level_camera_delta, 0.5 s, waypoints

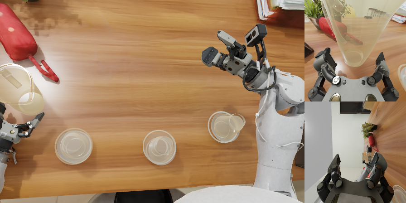R 271 572 359, -82 0 57, 0 100 0, 96. L -255 797 216, 29 6 95, 95 -8 -29, 120. Camera 864, 18 94 30, 98 -18 0

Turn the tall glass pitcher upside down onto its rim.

R500500500500500500499 L509504527501501500458
